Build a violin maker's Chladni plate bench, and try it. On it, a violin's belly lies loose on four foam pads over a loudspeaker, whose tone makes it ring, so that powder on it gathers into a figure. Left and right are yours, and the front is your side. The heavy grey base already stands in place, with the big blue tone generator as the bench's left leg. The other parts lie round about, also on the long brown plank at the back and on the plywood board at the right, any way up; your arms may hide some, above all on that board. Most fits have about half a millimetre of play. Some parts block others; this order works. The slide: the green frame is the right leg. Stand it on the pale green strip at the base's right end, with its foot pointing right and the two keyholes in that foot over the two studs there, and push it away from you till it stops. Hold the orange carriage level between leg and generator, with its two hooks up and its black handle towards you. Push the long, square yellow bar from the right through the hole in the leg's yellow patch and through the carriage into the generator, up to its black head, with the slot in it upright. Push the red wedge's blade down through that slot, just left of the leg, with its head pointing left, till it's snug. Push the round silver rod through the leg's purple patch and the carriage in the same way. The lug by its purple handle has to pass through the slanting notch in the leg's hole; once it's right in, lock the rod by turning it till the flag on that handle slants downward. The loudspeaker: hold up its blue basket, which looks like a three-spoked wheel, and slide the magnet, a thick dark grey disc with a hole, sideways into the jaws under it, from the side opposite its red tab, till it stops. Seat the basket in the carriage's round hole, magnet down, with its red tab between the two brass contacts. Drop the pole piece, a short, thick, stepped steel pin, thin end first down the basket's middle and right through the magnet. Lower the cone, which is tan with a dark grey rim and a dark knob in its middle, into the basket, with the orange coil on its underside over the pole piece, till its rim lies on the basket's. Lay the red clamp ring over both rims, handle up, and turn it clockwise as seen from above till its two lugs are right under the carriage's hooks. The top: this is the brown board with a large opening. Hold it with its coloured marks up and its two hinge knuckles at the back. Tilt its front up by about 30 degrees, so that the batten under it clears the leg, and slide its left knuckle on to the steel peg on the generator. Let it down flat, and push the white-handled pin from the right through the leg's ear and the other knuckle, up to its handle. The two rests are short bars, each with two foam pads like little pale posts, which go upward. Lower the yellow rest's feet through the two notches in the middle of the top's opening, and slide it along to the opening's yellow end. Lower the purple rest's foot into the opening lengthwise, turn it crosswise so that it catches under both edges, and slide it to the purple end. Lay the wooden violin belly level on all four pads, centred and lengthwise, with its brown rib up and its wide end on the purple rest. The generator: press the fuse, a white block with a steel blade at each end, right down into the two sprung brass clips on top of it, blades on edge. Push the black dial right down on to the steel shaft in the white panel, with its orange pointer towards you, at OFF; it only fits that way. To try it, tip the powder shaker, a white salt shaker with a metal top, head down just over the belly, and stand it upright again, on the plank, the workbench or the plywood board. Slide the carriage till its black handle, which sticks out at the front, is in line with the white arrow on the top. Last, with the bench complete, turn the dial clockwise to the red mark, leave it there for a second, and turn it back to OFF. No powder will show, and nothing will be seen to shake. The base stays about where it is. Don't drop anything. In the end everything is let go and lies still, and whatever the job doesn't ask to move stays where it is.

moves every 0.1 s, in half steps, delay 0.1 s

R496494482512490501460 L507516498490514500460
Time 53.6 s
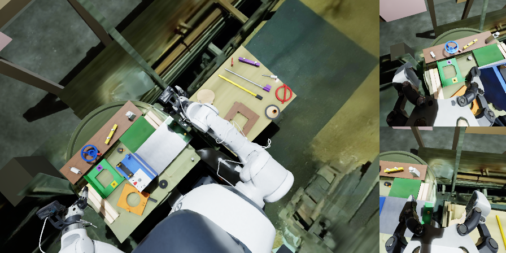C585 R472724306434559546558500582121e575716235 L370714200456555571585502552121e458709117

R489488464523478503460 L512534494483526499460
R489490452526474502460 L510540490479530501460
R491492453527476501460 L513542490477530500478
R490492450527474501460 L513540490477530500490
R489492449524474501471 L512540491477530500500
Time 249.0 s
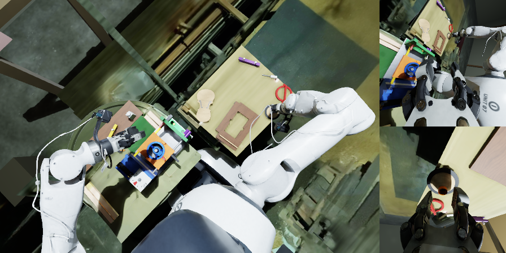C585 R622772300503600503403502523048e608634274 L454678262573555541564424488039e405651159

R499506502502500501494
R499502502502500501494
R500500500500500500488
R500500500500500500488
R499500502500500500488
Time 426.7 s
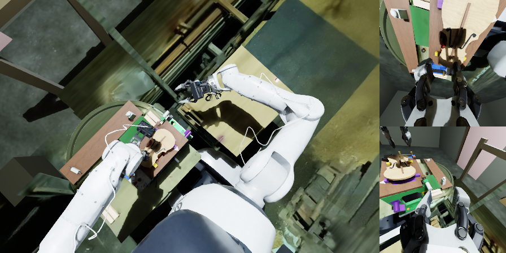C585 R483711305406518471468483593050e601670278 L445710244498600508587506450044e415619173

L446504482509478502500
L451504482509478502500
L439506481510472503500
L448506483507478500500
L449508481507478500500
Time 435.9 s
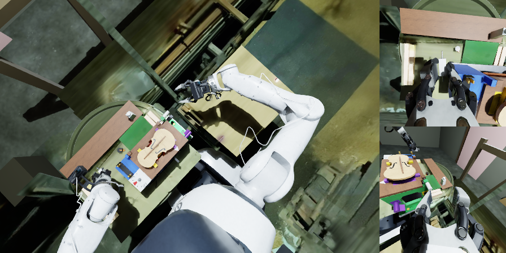C585 R483711305406518471468483593050e601670278 L398726220458585533561499579018e402633135

L563466510500508503490e511442541
L558470509500508503490e511448541
L534478511502506504490
L530492507500504503490
L532498507502504501490e507484528
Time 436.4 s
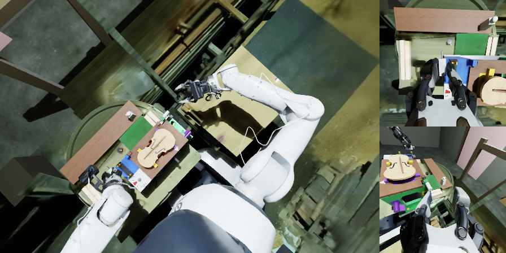C585 R483711305406518471468483593050e601670278 L410722221459584535565500576018e403624141

L535500507e507480530
L524496505499504502490
L518496506
L515496507502504501490
L516498505e514470528
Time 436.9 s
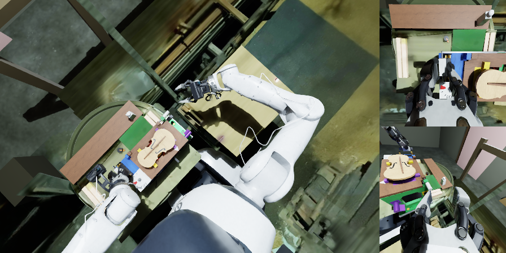C585 R483711305406518471468483593050e601670278 L417722221460584536567500575018e405621147

L516498505e519462537
L509494504
L509496504
L506498505e511480518
L504498505e511480516
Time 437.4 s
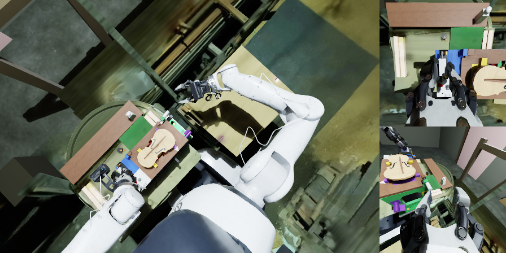C585 R483711305406518471468483593050e601670278 L421723221461585536567499574018e407617152

L496494505
L498494503
L498496503
L498496503
L498496503
L499496504
L499496504
L499496504
L499496504
L499496504
L499496504
L499496502
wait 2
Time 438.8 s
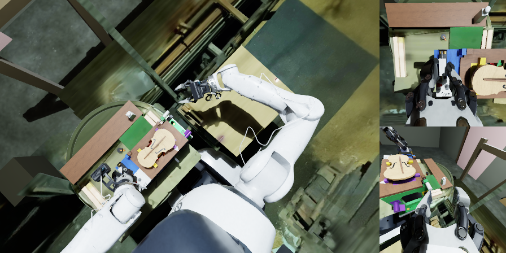C585 R483711305406518471468483593050e601670278 L420722222460584537567500574018e408615154

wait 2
L500508500498502499490
L502514501500504497490
L500516500e516480525
L500518497e522474534
L496512499
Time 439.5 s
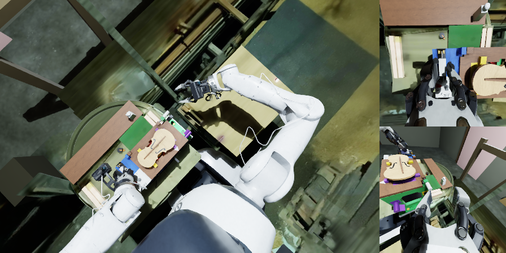C585 R483711305406518471468483593050e601670278 L421725222462585537568498573018e409614156

L496512499
L498514499e512492524
L500518497e514490528
L501516498
L501516498
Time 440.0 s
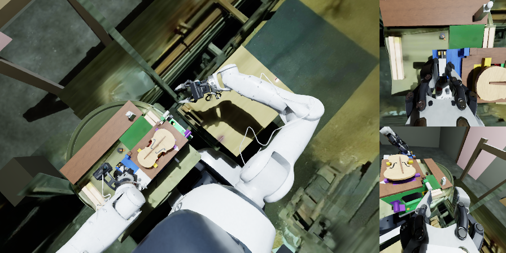C585 R483711305406518471468483593050e601670278 L420728222461584538569499573018e412611161

L501512498
L501508498e506498509
L501508498e506498509
L500508500
L501508498
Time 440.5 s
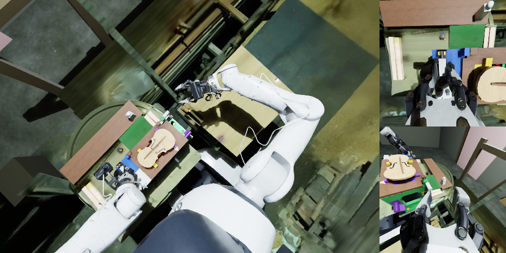C585 R483711305406518471468483593050e601670278 L420728222461584538569499573018e413611162

L501508498
L501508498
L501508498
L501508498
L501508498
L501508498
L501508498
L501508498
L500510497
L500512497
L500512497
L500510497
L501510498
L501510498
L500510497
L500510497
L500510497
L500510497
L501510498
L501510498
L500510497
L500510497
L500510497
L501506498
L500500500500500500490
L500500500500500500514
L500502500500500500514
L500502500500500500511
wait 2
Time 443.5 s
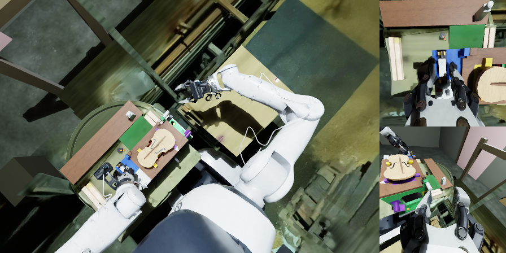C585 R483711305406518471468483593050e601670278 L420728222461584538569499573030e413610162

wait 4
L512474487
L525448477
L500446507492502491525e525442474
L468460536483502482525e531446486
L459470537493498492515
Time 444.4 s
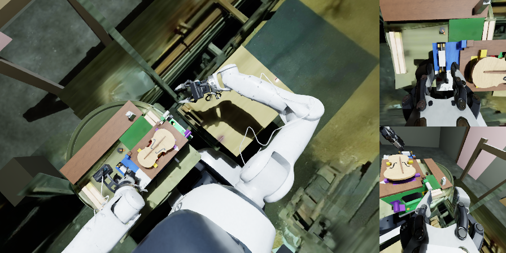C585 R483711305406518471468483593050e601670278 L422722221467589532569500572046e415604159

L458484536492498491500
L457500540483500482500
L445492549485498486500
L453514542487498488500
L457536540485498486500
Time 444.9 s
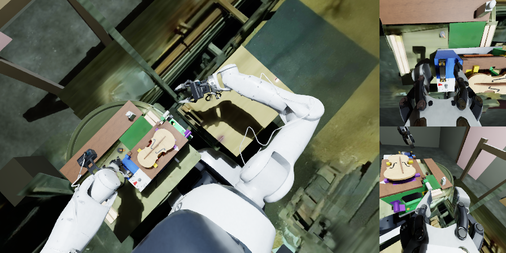C585 R483711305406518471468483593050e601670278 L411720232480596520569499572054e419603164

L457546537484498485500
L463554532488498489500
L469564524492498491500
L479572517492500491500e486574535
L487546510494500495500e489550517
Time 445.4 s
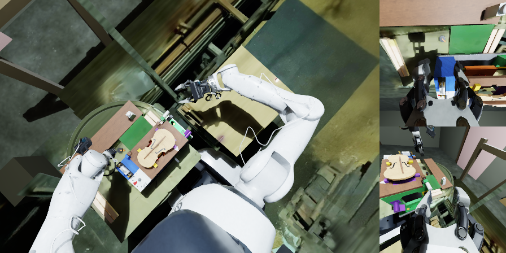C585 R483711305406518471468483593050e601670278 L402734239489599510569500573054e418616176

L495546506
L496560509497500498500
L495570506495500496500
L496548502
L494538501497498498500e495540504
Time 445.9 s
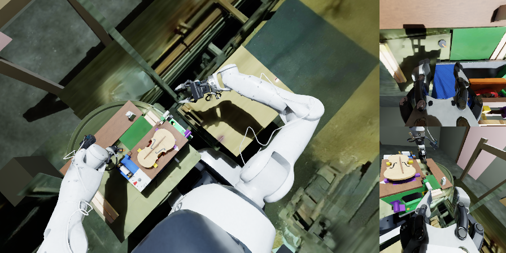C585 R483711305406518471468483593050e601670278 L401747241492599507568500573054e417629181

L496538502e495540504
L499536502
L499528502
L498522503500502497500
L499520502
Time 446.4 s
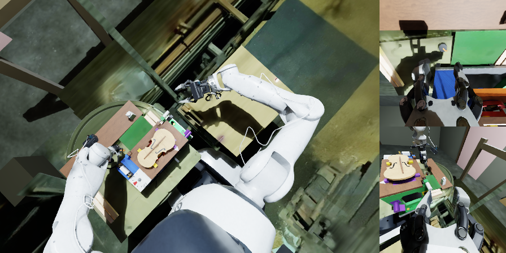C585 R483711305406518471468483593050e601670278 L400755242494600507568499573054e417636183

L498516499
L500516500
L497516500
L498516499497500500500
L501510498
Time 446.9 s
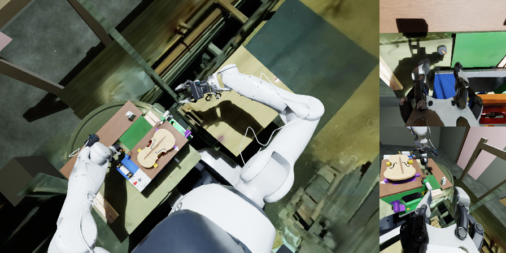C585 R483711305406518471468483593050e601670278 L400759242494600506568500573054e418640184

hold
hold
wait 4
L498528503
L496548505500502500500
L500554503
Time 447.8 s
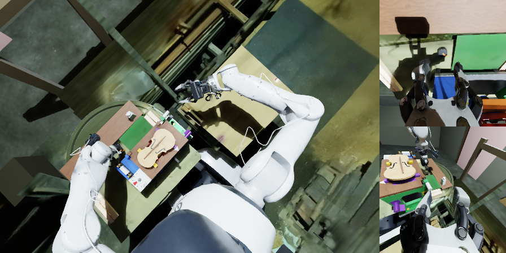C585 R483711305406518471468483593050e601670278 L399764243494600505569500573054e419644185

L499532502
L499526502
L499526502
L500528500
L500522500
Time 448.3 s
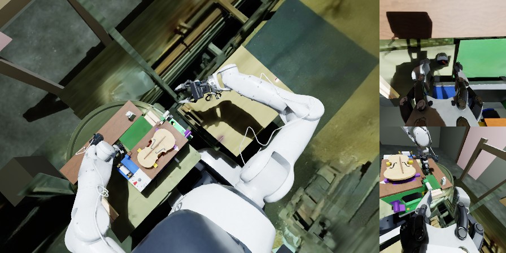C585 R483711305406518471468483593050e601670278 L399771243494600505569500573054e421652187

L500518500
L500512500
L500510500
L499512502
L502516501
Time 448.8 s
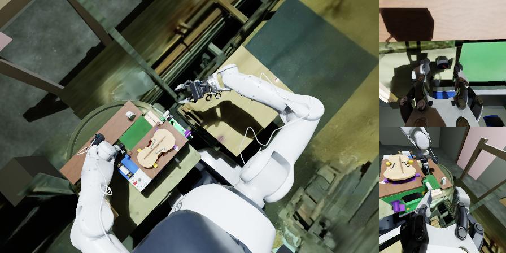C585 R483711305406518471468483593050e601670278 L399775243494600505569500573054e423656187

L502512501
L500506500500502497460
L500500500500502500460
L497500500500500500460
L500500500500500500473e495504494
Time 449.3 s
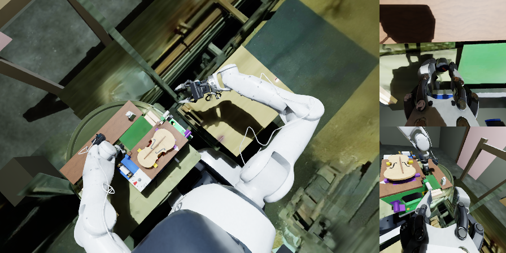C585 R483711305406518471468483593050e601670278 L399776243495600505569500572029e423659187

L499500502500500500473
L504500501501498498473
hold
hold
hold
